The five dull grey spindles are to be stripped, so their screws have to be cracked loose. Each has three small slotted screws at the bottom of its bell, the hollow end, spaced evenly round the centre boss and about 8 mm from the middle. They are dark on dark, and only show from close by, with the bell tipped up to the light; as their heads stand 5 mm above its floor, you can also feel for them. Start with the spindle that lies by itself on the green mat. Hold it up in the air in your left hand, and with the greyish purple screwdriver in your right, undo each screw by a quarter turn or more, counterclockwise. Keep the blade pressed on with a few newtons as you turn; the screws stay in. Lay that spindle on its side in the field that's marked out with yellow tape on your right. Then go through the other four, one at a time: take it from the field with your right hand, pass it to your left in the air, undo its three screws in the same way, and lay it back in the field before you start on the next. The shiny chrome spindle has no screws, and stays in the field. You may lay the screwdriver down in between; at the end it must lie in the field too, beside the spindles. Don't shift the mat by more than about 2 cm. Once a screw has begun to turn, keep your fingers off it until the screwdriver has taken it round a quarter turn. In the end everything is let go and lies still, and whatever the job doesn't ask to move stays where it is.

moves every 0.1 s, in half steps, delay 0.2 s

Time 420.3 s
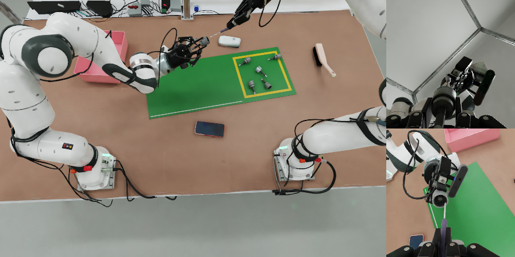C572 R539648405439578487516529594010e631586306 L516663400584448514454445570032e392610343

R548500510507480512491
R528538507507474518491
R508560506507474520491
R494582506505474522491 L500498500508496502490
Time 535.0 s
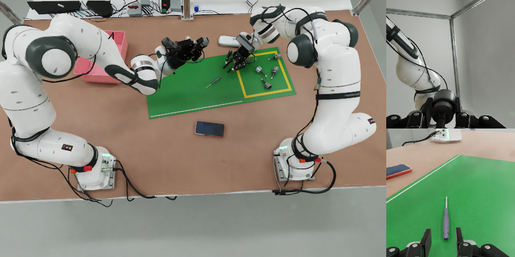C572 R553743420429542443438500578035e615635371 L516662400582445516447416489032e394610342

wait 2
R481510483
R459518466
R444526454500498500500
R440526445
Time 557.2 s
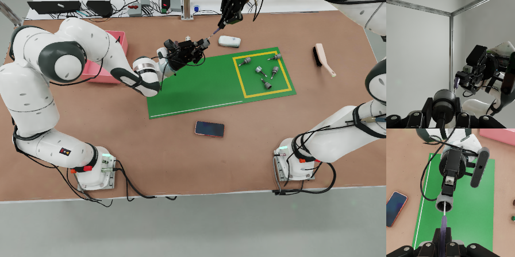C572 R531648404461591487468500595010e626588315 L517664399581443514442418499032e400612341

R540486502 L496506498
R538486502 L494506500
R540488502 L492506500
R540488506 L492504502
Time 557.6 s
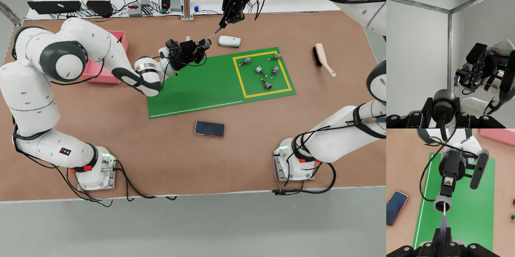C572 R532647404461591486468500595010e626588315 L518663398580442513441419500032e400613342

R538488508 L490502504
R540484510492510496491 L488500507514490505490
R540478512482518493491 L486496509526480505490
R536478509474524491491 L486494511536472507490
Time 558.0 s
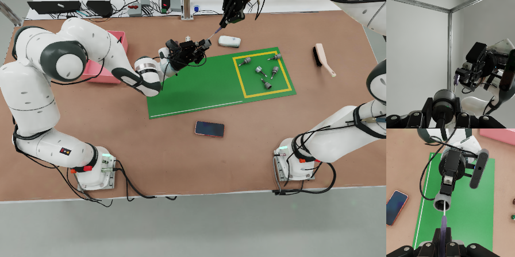C572 R532647405461591486468500595010e626588315 L518663398580442512441419499032e400613342

R526476511468528491491 L485490513540468508490
R515482513464530491491 L488490511550464508490
R511488514462530490491 L490490508556458510490
R509492514462532490491 L494490504562456511490
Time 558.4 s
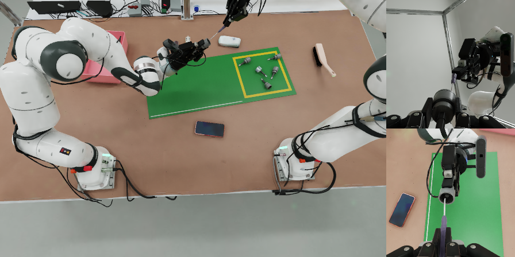C572 R535646404462591481477511597010e625589317 L517664399580442512445420477032e400613343

R507496512464532489491 L498488502562454511490
R510492510474524491491 L498486502564452511490
R512488508482514493491 L498486504564452511490
R514482505490508498491 L498484506544464508490
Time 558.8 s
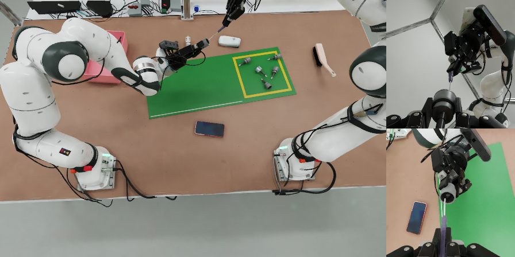C572 R534647405463588471491527596010e621591323 L516664399580442511457430443032e401613342

R516480503492508498491 L498482510524478505490
R518478501494506498491 L498480512510486502490
R520480501494506498491 L496478512504490502490
R516482503494506500491 L496478512502492502490
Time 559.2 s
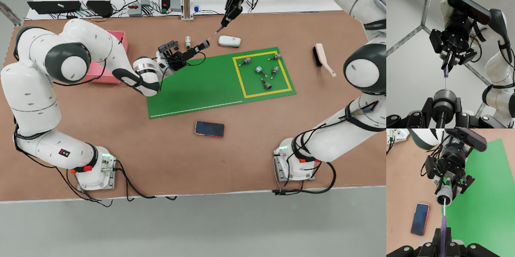C572 R534647406463588469494531595010e620592325 L516665398581442510469444423032e402613342

R510490502 L496480512500492502490
R504496500 L496482508
R500502498 L498488502
R498504498 L496498498
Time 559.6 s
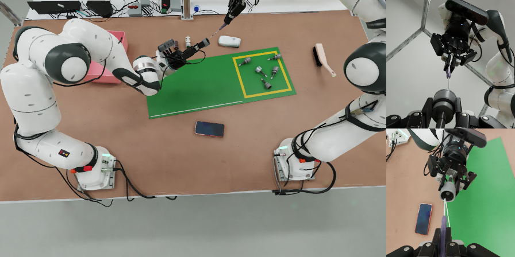C572 R536645406462587468497533594010e620592325 L516663400580442511471445421032e402612341

R498504498 L496506498
R498504498 L496508498
R498502498 L496506500
hold
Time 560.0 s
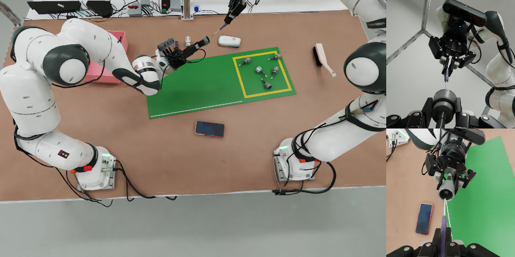C572 R536645406462587468497534594010e620592325 L516662400581442513473445421032e403611339

hold
hold
hold
hold
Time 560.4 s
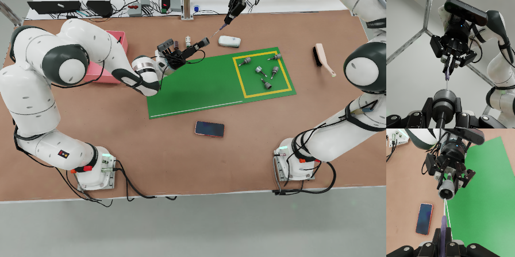C572 R536645406462587468497534594010e620592326 L515663399581443513473444422032e402611339

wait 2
R494502500
R488504498
R484506497
R482510499
R486512501
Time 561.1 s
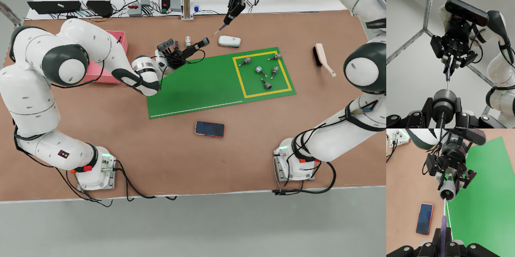C572 R535645406463587467497534594010e620592326 L515663400581443513473444422032e402611339

R488512505
R492514506
R496514504
R498514504
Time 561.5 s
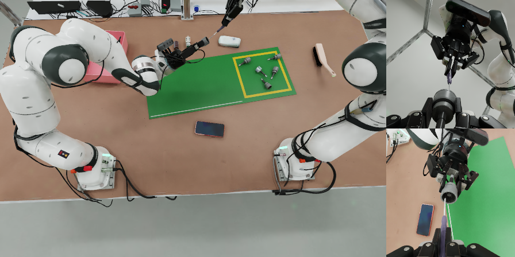C572 R534647405463587467496534594010e619592326 L515663400581443513473444422032e402611339

R500514502
R500514502
R500512502
R500510500
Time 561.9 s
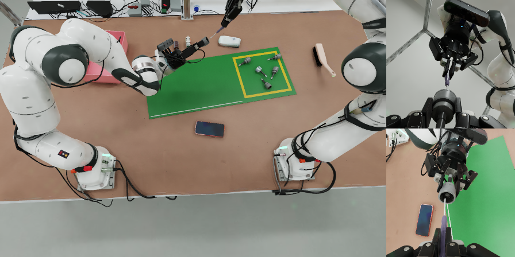C572 R534648405463587467497534594010e619592326 L515663400581443513473444422032e402611339

R498508500
R498508500
R498508500
R498506500
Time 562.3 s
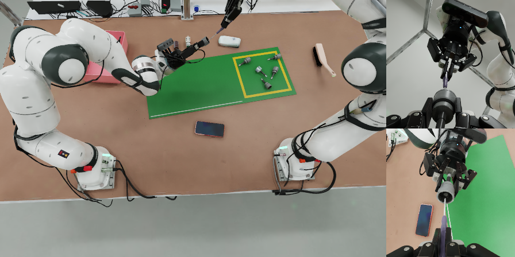C572 R533649405463587467497535594010e619592326 L515662400581443513473444422032e402610339

R500506500
R500504500
R500504502
hold
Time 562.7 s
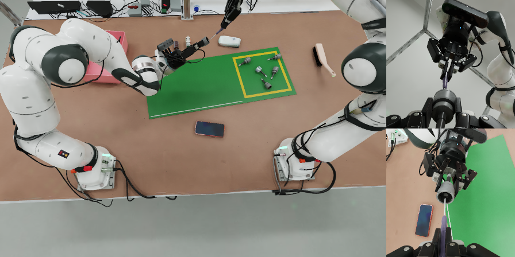C572 R533650405463587467497534594010e619592326 L515662400581443513473444422032e402610339

hold
R502498496
R502496496
R504496496
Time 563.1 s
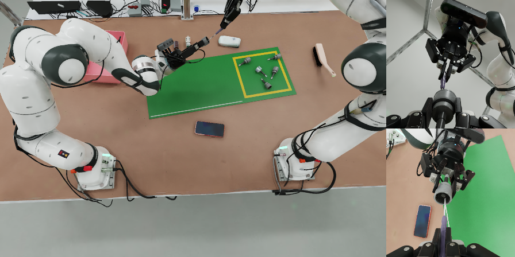C572 R533650406463587468498534594010e619592326 L515662400581443513473444422032e402610339

R504496496
hold
hold
hold
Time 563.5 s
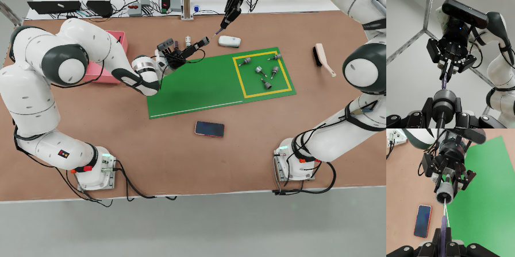C572 R533650405462587468497534594010e619592325 L515662400581443513473444422032e402610339

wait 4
R498502504
R498502506
R496502504
R496504504
R496504504
R496506504
R494508504
R494508504
R494508502
R492506502
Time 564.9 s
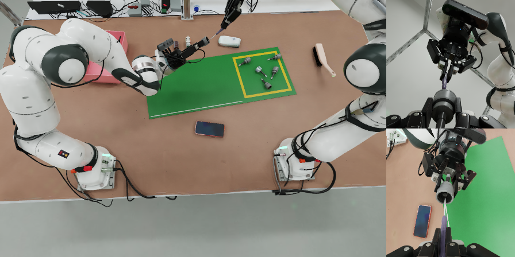C572 R533650405462587468497533594010e620592325 L515662400581443513473444422032e402611339

R494506502
R494504504
R496504504
R496502504
R496502504
R496502504
R496502504
R498500504
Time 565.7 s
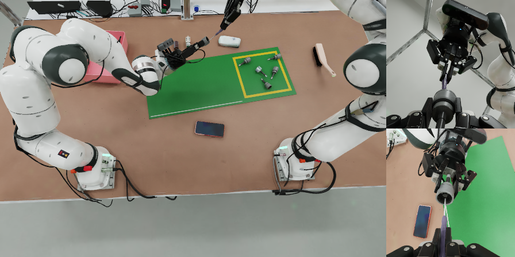C572 R533651405462587468497533594010e620592325 L515663400581443513473444422032e402611339

R498498504
R498496504
R500496504
R500496504
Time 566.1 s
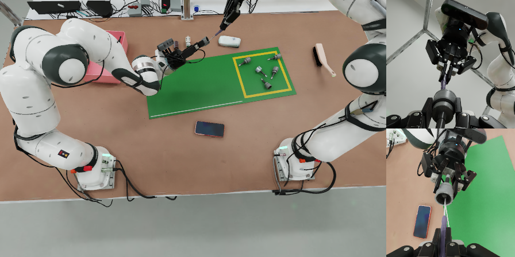C572 R533651405462587468497533594010e619592325 L515663400581443513473444422032e402611339

R500498502
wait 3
R498500500
R498502500
R496502500
R496504498
R496504498
R496504496
R496504496
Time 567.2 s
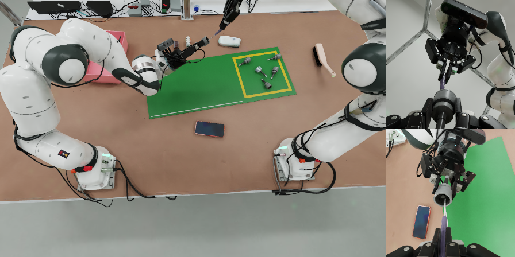C572 R532651406462587468497533594010e619592326 L515662400581443513473444422032e402611339

R496504496
R496504496
R496504496
R496504496
R496502496
R496502496
R496502496
R496502496
R496502496
R496502496506496502491 L500498502490508498490
R496502496512490504491 L500498502480516495490
R496502496518486505491 L500498504470524493490
R498502492520486505491 L502498502468528493490
R502500490522486503491 L506498500466528493490
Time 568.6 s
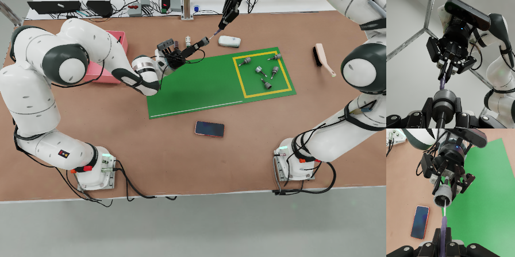C572 R531652406462587469494531595010e619592326 L515663400581442513469440426032e402611339

R506498488524486503491 L510494498466530493490
R508498488524484503491 L514494499466530493490
R510498488524484503491 L514494501466530491490
R510498490524486503491 L514494501464530491490
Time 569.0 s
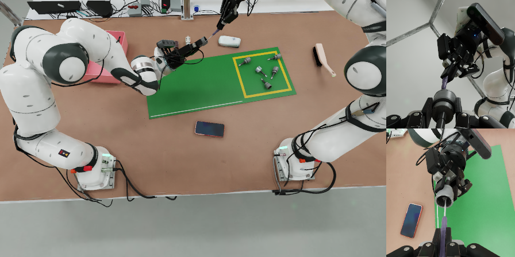C572 R530652406462589474486522596010e620591324 L514664401580442513459430442032e401612340

R510500492524486503491 L516494503464530491490
R512500493524486503491 L516496503466532491490
R512500493524484503491 L516494501466532491490
R512500493524484505491 L516494501466532491490
